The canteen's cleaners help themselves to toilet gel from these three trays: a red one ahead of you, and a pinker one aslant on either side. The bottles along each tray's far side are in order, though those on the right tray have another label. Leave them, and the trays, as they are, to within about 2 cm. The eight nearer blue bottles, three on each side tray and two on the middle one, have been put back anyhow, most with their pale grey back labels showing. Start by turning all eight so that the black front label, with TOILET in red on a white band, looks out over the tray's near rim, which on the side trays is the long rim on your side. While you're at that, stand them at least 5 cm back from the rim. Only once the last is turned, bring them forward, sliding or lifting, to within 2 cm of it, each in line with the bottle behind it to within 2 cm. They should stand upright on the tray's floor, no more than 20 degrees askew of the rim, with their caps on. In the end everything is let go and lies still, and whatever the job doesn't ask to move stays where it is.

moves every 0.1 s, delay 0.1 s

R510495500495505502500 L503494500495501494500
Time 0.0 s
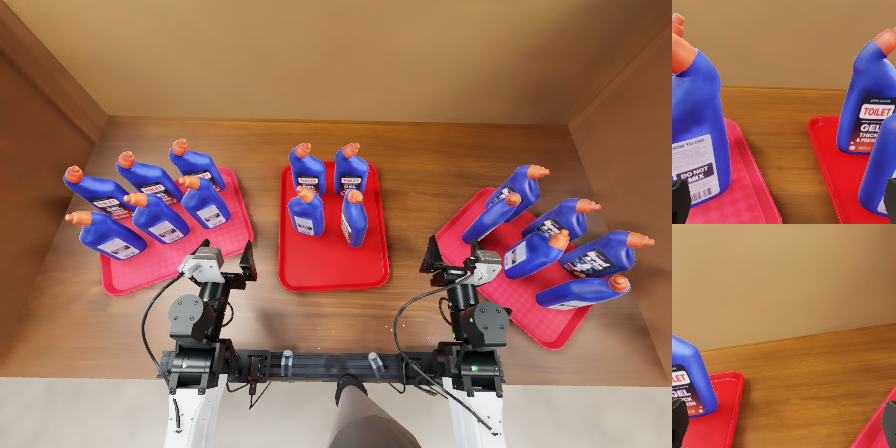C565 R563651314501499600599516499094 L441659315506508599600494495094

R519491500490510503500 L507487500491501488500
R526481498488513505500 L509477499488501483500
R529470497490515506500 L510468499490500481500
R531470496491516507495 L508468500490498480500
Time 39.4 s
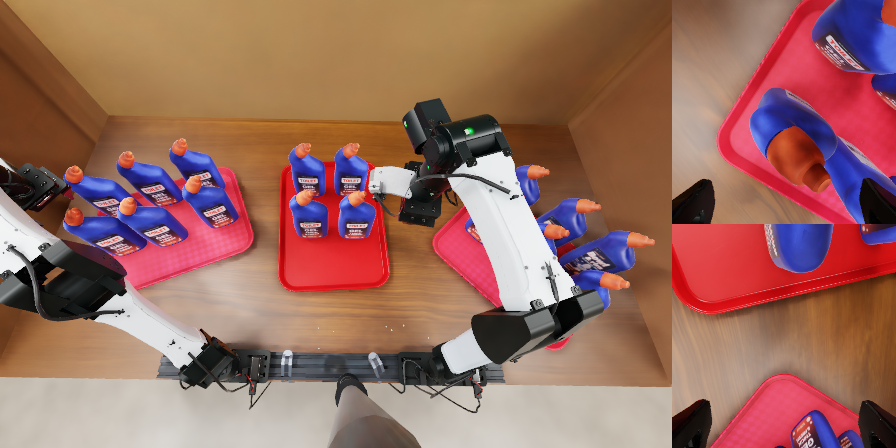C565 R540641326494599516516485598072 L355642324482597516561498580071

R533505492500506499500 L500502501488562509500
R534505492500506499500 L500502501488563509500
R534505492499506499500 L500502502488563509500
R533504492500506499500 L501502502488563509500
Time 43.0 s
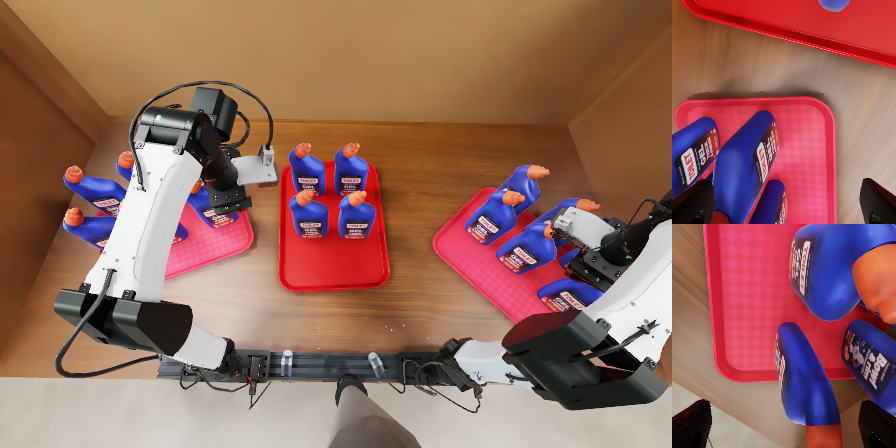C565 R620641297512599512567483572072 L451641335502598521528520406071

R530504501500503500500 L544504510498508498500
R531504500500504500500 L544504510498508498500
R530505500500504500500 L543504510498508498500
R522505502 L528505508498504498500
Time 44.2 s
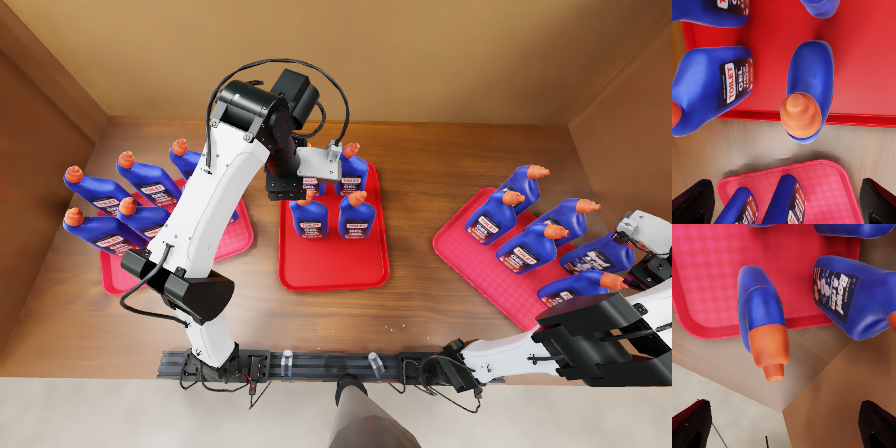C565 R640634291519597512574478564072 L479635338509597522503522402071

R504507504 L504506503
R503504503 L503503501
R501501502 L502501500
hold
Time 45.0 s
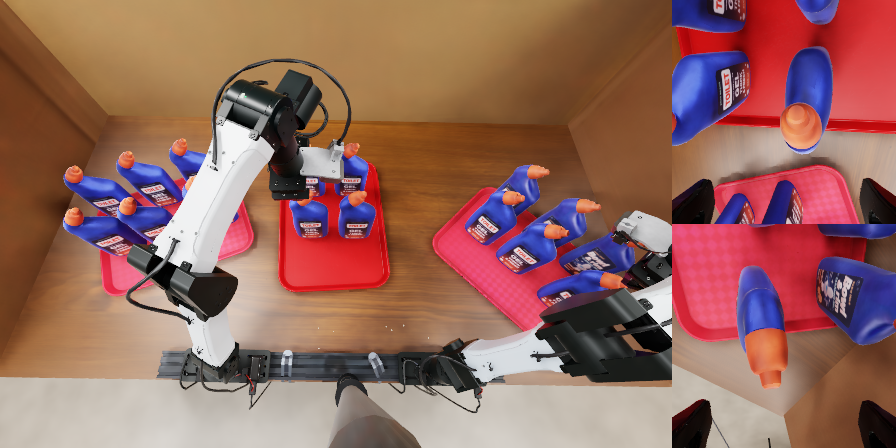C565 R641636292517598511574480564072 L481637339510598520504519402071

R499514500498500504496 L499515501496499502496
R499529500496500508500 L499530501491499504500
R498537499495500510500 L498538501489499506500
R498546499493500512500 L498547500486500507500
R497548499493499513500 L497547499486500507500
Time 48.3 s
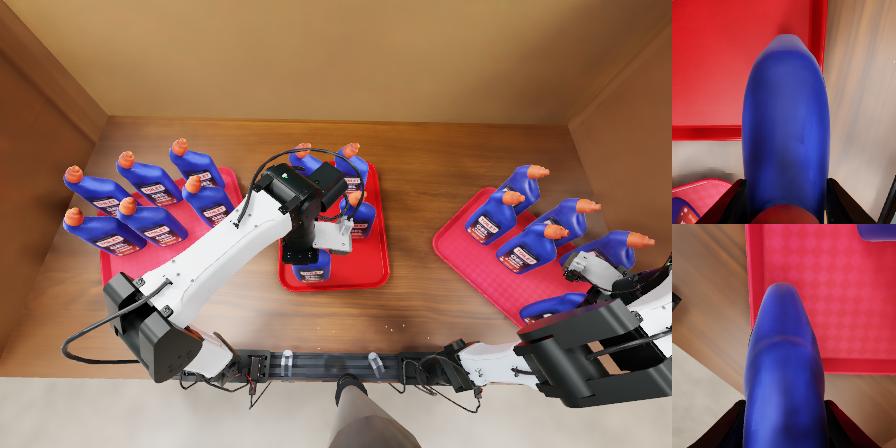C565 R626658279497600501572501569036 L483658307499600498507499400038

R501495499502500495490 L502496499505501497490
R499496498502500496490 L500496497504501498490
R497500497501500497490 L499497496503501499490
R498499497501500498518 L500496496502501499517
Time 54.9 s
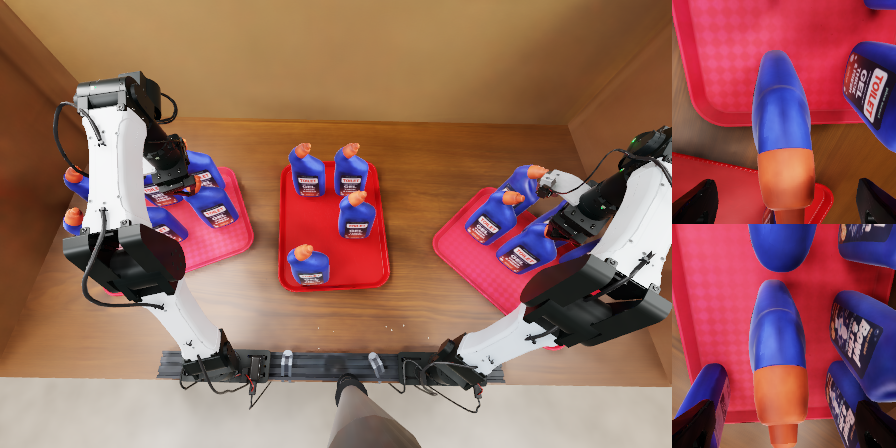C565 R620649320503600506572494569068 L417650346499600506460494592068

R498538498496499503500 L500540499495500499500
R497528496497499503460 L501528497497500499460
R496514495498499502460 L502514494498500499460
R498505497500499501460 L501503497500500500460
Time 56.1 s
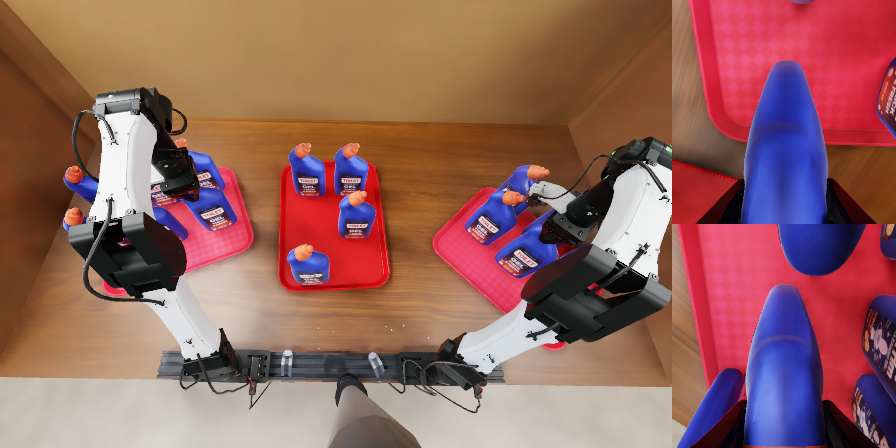C565 R617655317498600499572502569035 L417658344500600497460503592037

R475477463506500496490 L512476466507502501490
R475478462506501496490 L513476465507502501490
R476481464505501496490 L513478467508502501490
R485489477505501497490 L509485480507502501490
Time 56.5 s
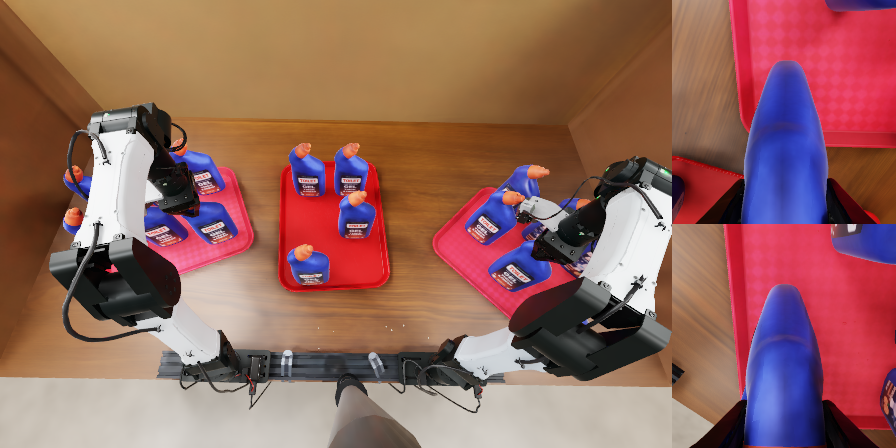C565 R608653306499600500572501570035 L420656332500600497460502592037

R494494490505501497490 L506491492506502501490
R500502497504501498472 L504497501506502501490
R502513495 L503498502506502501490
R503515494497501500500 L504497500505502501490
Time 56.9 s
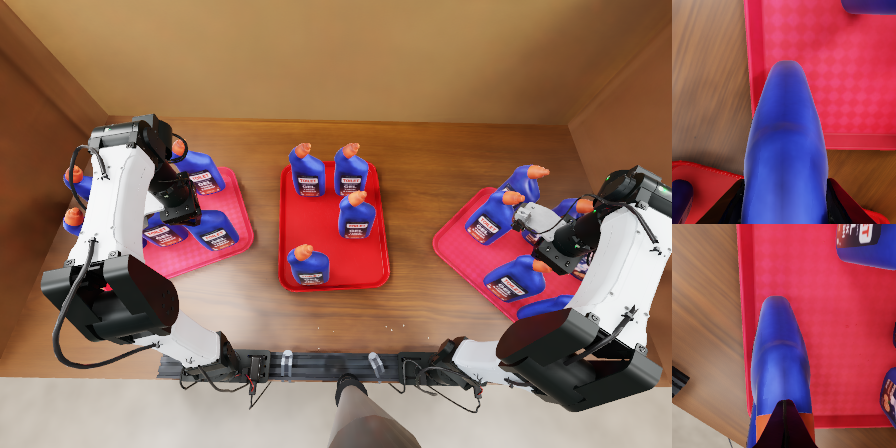C565 R605651304501600508571493570000 L421658328500600498460501592037

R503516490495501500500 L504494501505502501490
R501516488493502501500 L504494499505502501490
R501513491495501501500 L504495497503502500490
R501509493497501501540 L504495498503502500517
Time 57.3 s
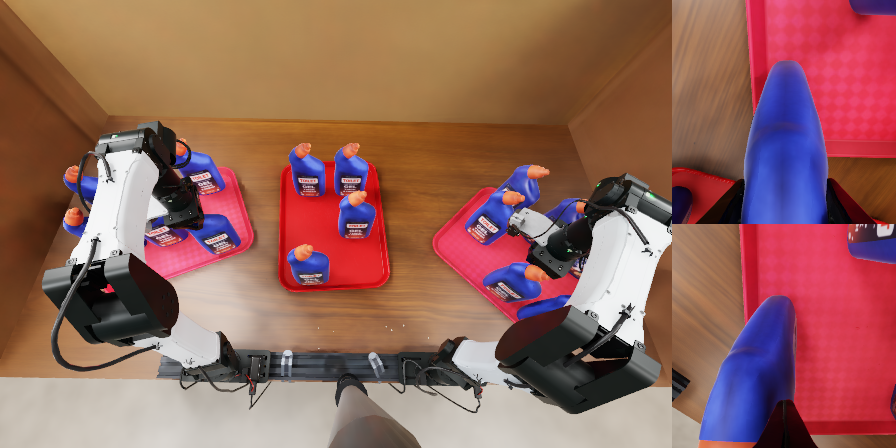C565 R604656302500600505571496570000 L421661327500600498460502592037

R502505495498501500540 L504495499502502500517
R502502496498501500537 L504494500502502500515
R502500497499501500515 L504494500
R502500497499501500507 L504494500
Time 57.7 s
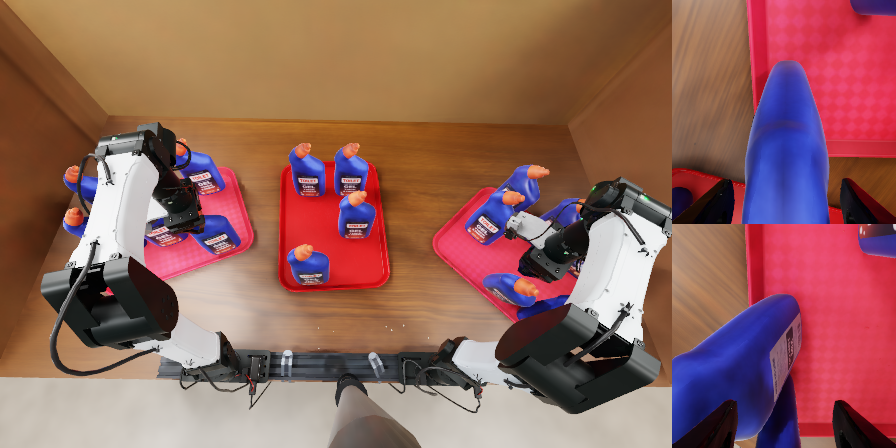C565 R604658301500600503571498570050 L421661327500600499460501592053

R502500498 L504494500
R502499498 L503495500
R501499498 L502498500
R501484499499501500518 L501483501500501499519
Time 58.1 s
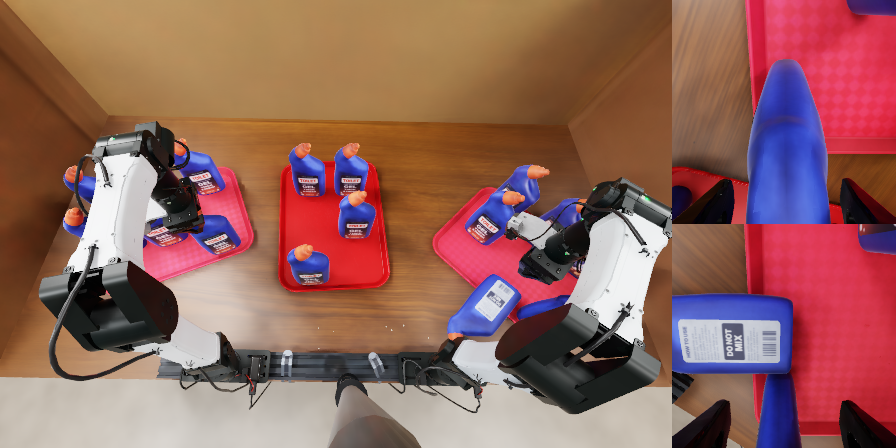C565 R605658301500600503572498570054 L421660327499600500461499592053

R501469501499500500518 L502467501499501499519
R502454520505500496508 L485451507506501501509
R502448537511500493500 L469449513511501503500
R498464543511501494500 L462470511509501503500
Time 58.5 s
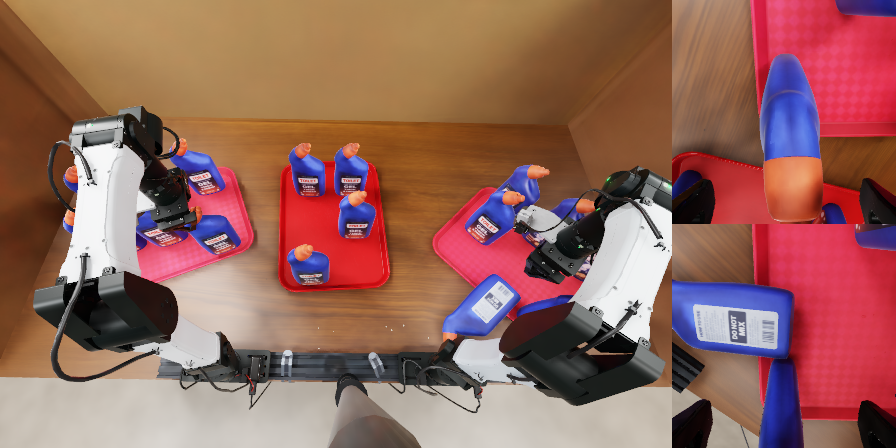C565 R605648302500600502572498570071 L420647326498600504461496592071

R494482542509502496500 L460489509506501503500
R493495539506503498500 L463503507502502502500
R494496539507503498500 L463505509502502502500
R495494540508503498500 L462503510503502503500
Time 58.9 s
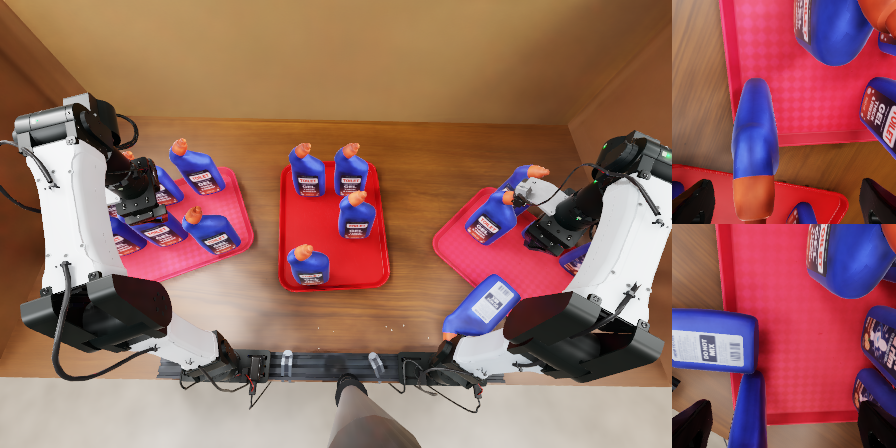C565 R604643314505599509571491570071 L408642327495599511461488591071

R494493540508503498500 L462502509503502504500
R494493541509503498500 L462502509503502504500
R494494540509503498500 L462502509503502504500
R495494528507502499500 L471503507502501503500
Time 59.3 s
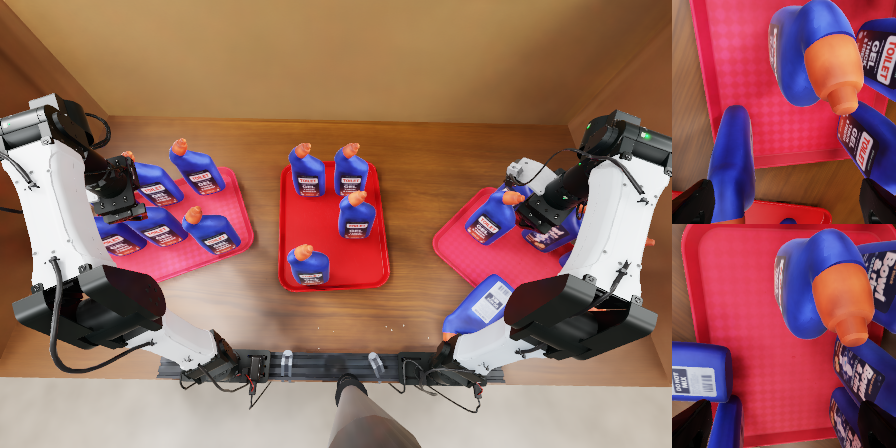C565 R603644326507599515572484568071 L397642329491598515461483591071

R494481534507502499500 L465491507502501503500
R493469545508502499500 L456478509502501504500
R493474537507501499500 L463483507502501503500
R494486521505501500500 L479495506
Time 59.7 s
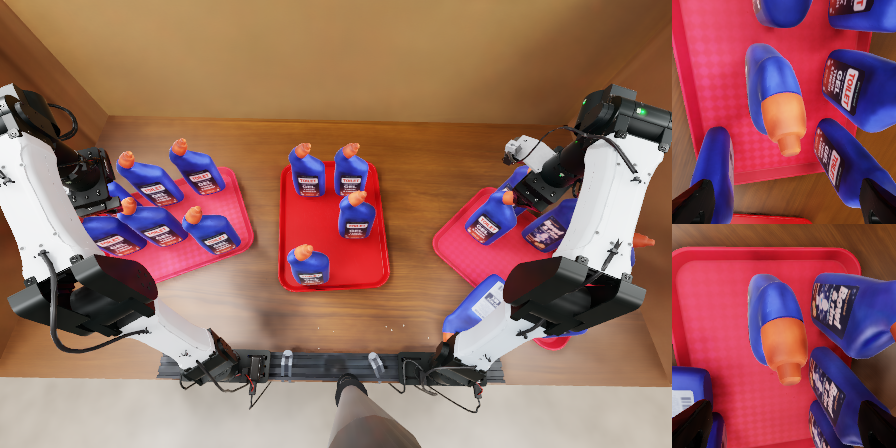C565 R602639338508597521572480566071 L386637331487597519462477590071

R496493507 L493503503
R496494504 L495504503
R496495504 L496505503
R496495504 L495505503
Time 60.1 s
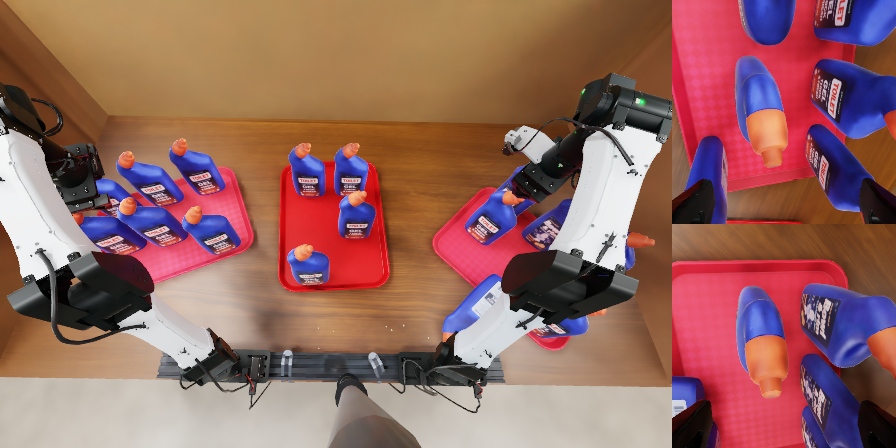C565 R602637340509597522572479566071 L383635332486597520464476590071

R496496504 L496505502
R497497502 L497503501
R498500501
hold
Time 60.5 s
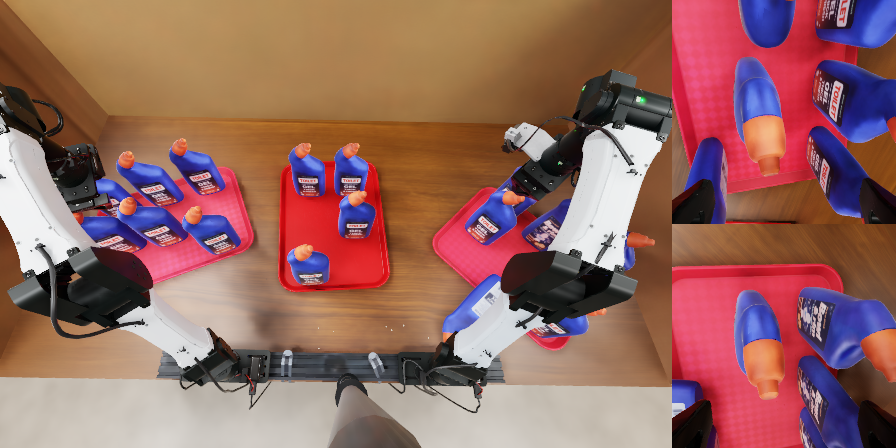C565 R601636341509597524573477565071 L382637333487597519464477590071

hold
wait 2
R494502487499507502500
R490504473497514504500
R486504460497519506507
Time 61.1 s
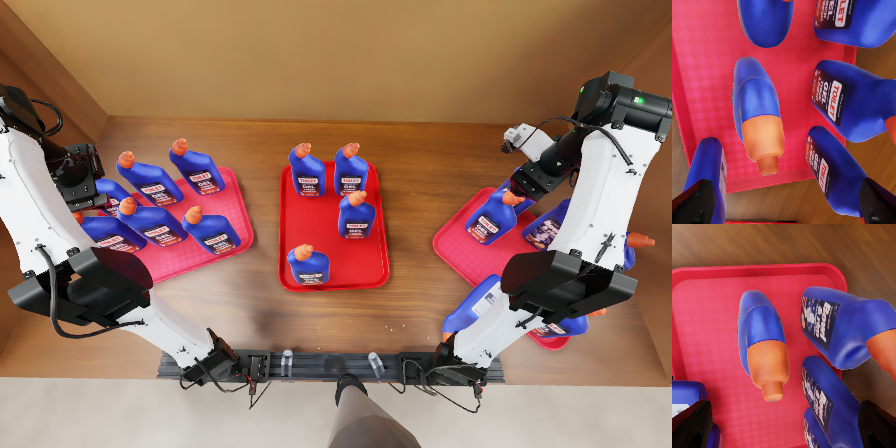C565 R600638339508597521575481563071 L382636333487597520464477590071

R485497456500522504507
R489493465502518502500
R490500466501518502500
R490511465499518503500
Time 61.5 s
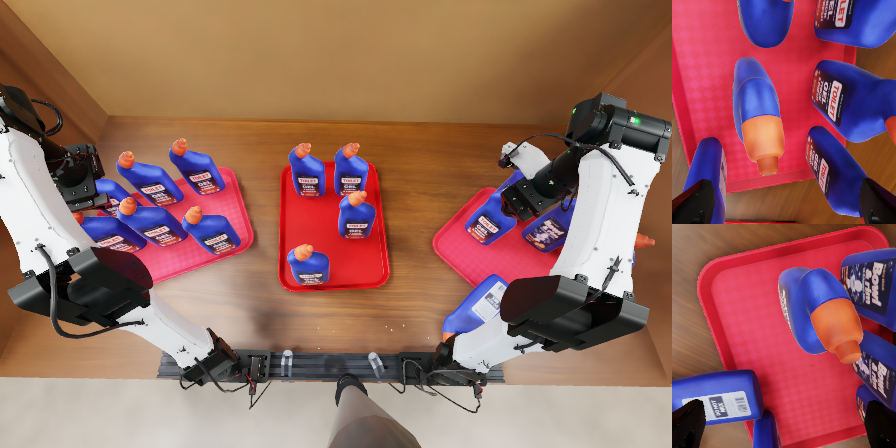C565 R595639328506598516586487549078 L382636333487597520463477590071

R490515465498517503500
R490514464499518503507
R490515463499519503507
R491514465499518502500
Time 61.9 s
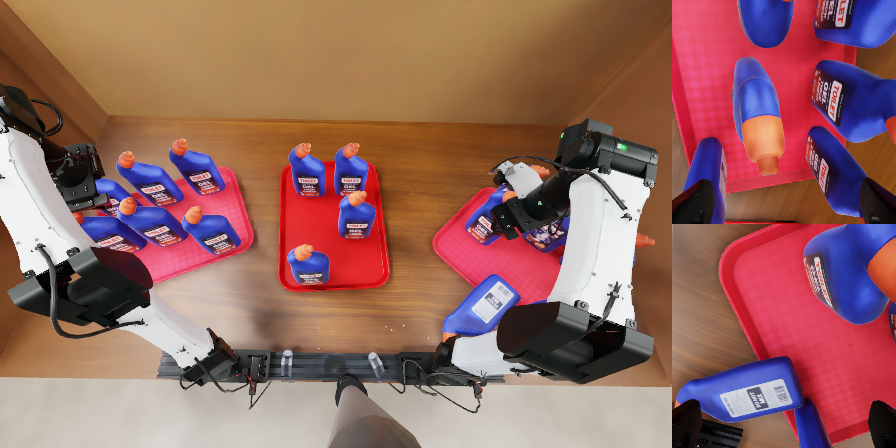C565 R591644317504599512593492535083 L382636333487597520463477590071

R491517466499518502500
R491521466499518502500
R491523464499518502500
R491524464499519502500
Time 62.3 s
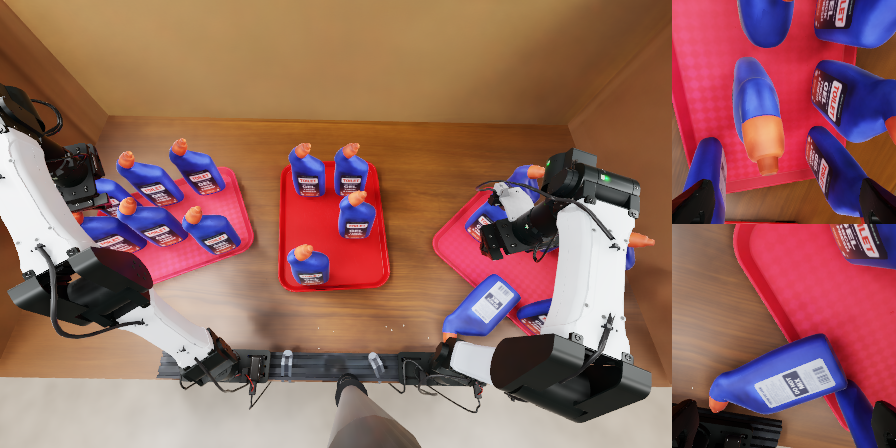C565 R586651307503600508598495520084 L382636333487597520463477590071

R491525464498519502500
R491525465498519502500
R491527466498519501500
R491529466498519501500
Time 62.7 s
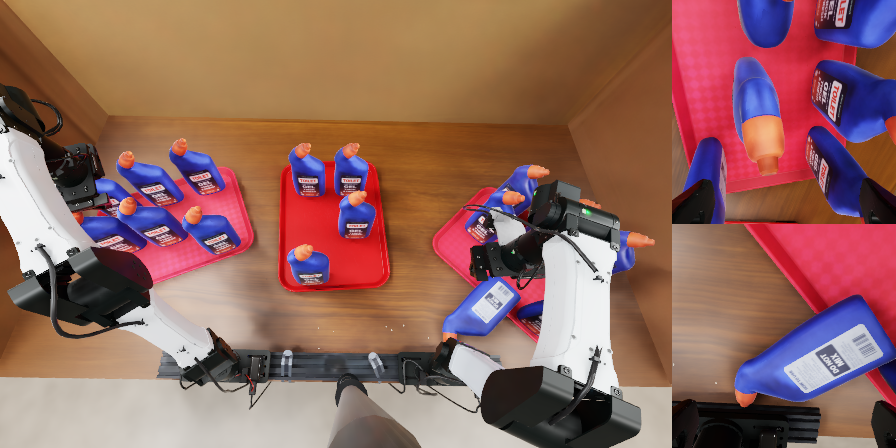C565 R583659296501600504600498503084 L382636333487597520463477590071

R491530465498519501500
R495522475499514500500
R494522476498514500500
R493526473498514500500
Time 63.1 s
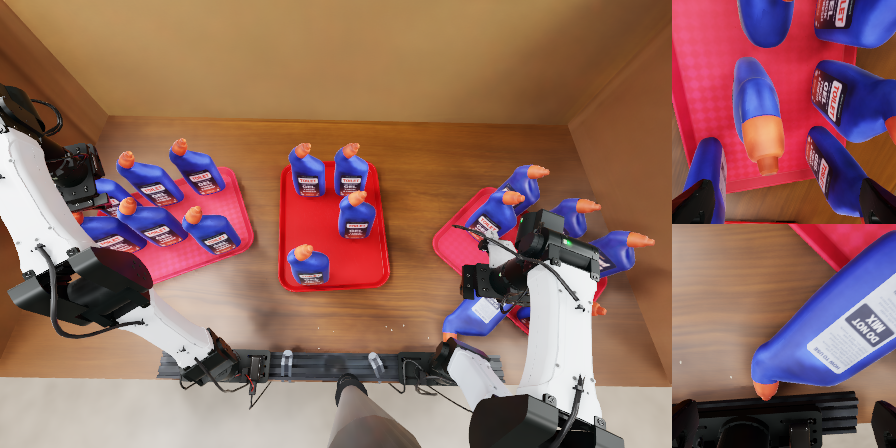C565 R579666287500600501599500488084 L382636333487597520463477590071

R491530468497516501500
R494522476499513500500
R496522482499513500500
R498523485499513500500
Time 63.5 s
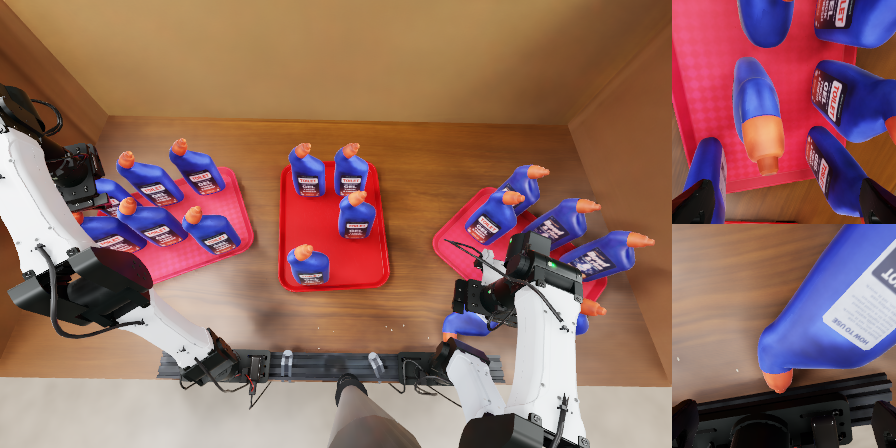C565 R576674280499600498597500475084 L382636333487597520463477590071

R497524484498514500500
R498521487498512500500
R498516490499510499500
R499515492499510499500
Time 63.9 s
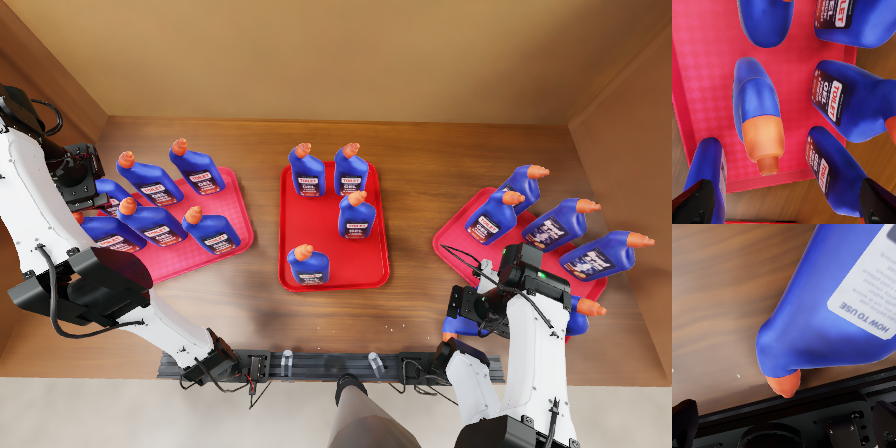C565 R575680276498600496594500465084 L382636333487597520463477590071

R500514493500510499500
R500514493500510499500
R500513493500509499500
R500513493500510499500
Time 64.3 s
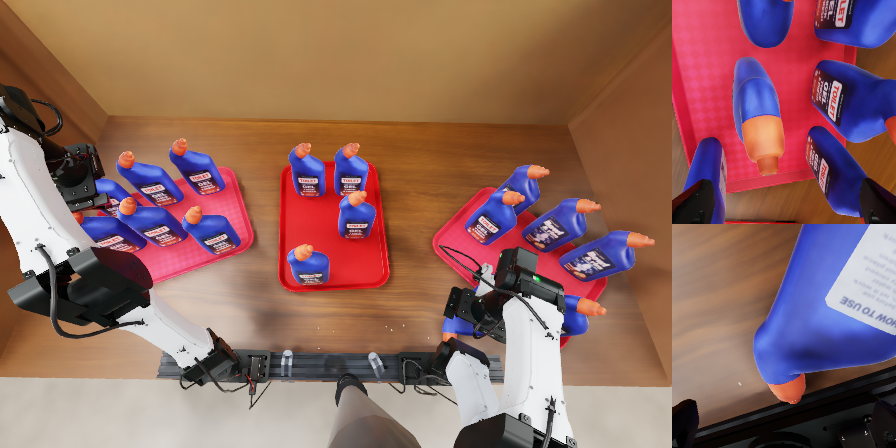C565 R575683276498600496590500457084 L382636333487597520463477590071

R500513493500510499500
R500511494500507499500
R500508495500505499500
R500506495500503499500
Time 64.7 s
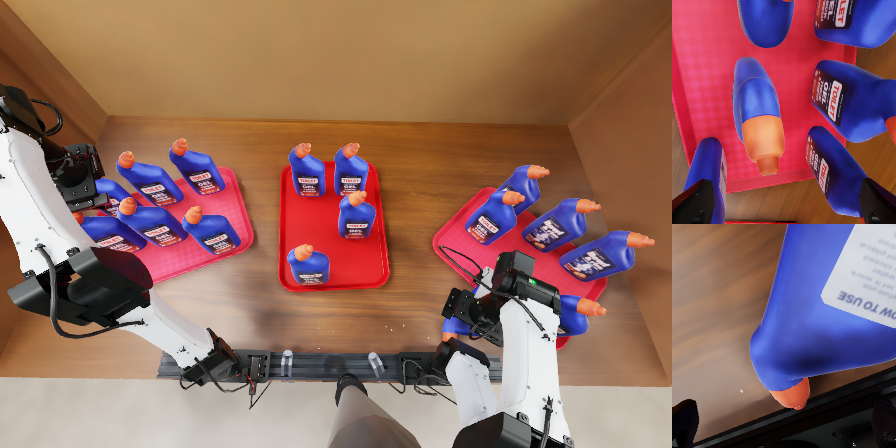C565 R575685275498600496587500451084 L382636333487597520463477590071

R500506495
R500506495
R501506495
R501504497
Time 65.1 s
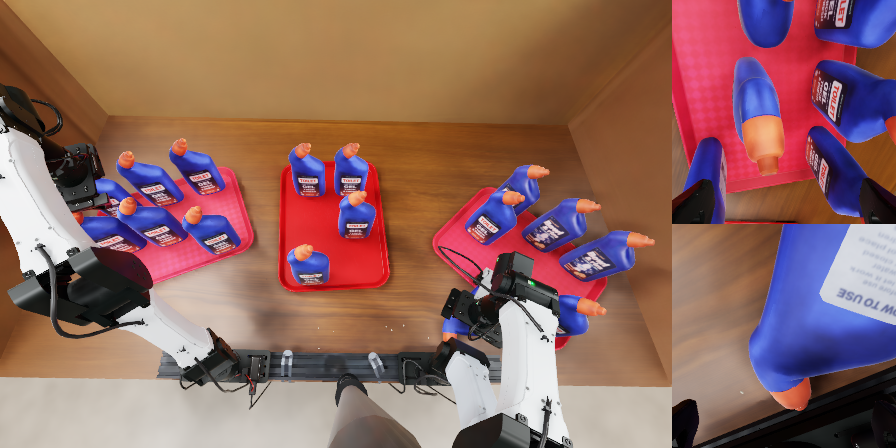C565 R574686274498600496586500449084 L382636333487597520463477590071

R501502498
hold
hold
hold
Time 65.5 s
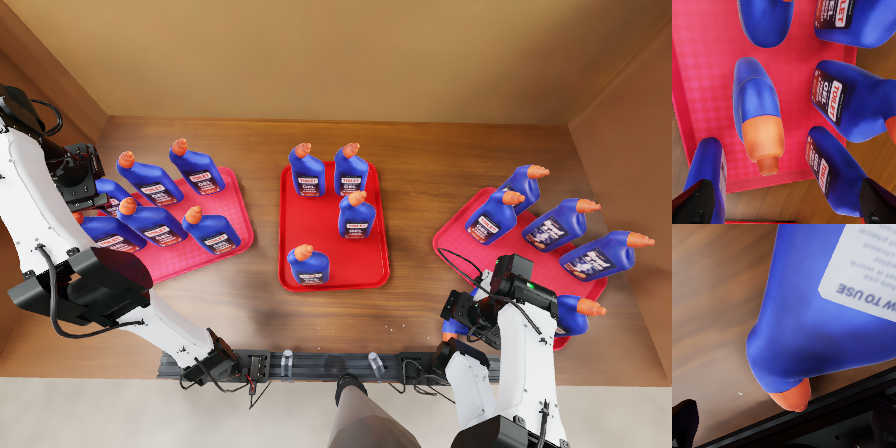C565 R574686274498600496586500449084 L382636333487597520463477590071

hold
R500511496500501500506
R499520492500502500506
R498518491
R498516494499501500500
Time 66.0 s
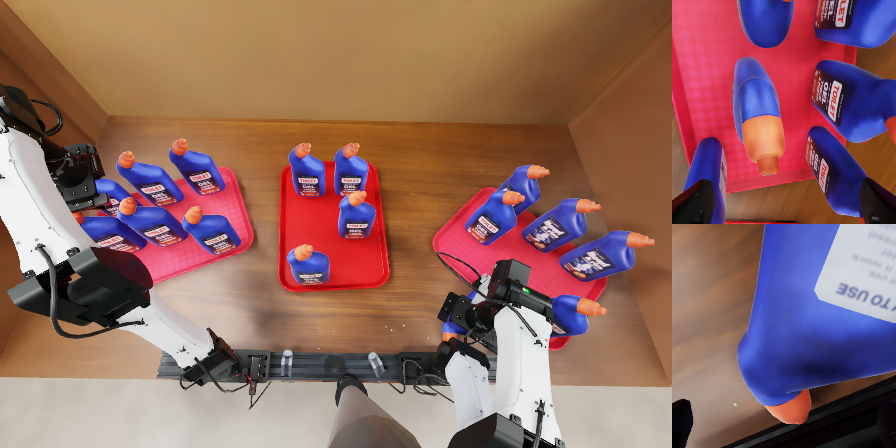C565 R574691273498600497585500447090 L382636333487597520463477590071

R499514498
R498515496499501500500
R498509497
R498507497
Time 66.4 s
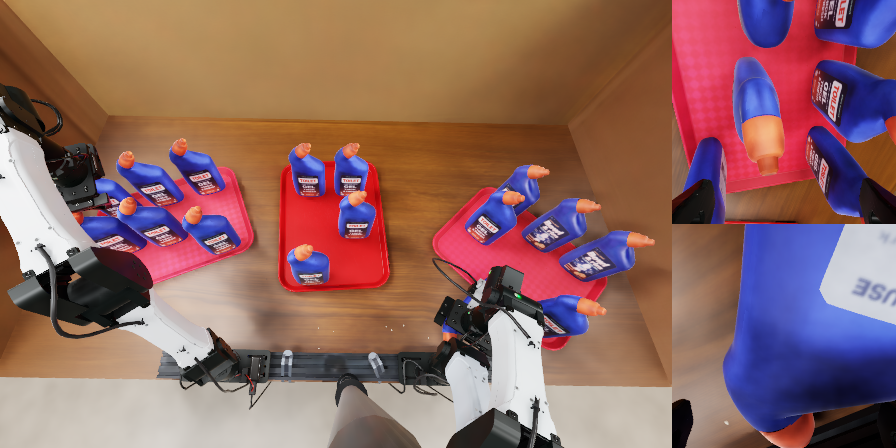C565 R574696272499600497584500446090 L382636333487597520463477590071

R499507499500501500500
R499508498
R499507498
R499507499500501500500
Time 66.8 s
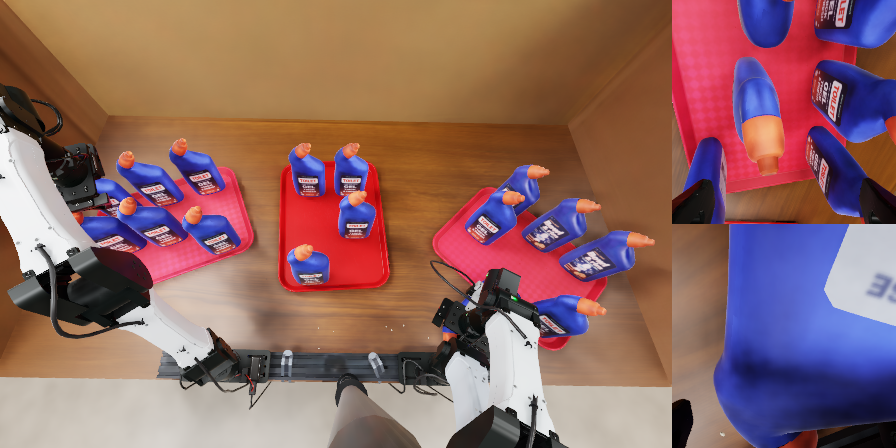C565 R574698271499600497584500445090 L382636333487597520463477590071

R499508499
R499506499
R499503499
hold
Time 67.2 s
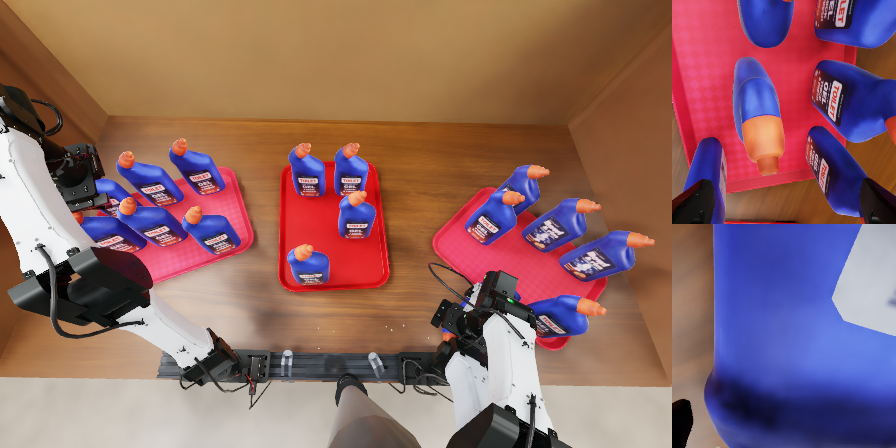C565 R574700271499600498583500444090 L382636333487597520463477590071

hold
hold
R500501500500500500460
R500501500500499500460
